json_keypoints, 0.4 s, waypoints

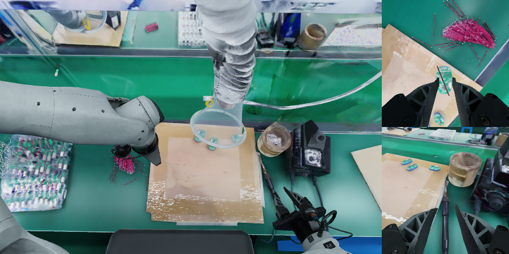R 186 -284 80, 76 23 -61, 29 -96 0, 37. L 301 121 105, 0 0 -100, 83 56 0, 25. Camera 110 -11 840, 35 1 -94, 2 -100 0
{"right": {"points": [95.5, -312.2, 153.1, 178.2, -257.4, 80.0, 194.6, -311.5, 79.8]}, "left": {"points": [301.0, 120.9, 224.6, 320.1, 133.5, 104.6, 282.5, 108.0, 104.6]}}

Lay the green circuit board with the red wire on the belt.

{"right": {"points": [95.3, -312.1, 153.3, 177.8, -256.9, 79.9, 194.5, -312.3, 79.8]}, "left": {"points": [317.5, 122.2, 219.7, 333.7, 134.7, 99.9, 303.0, 111.0, 99.6]}}
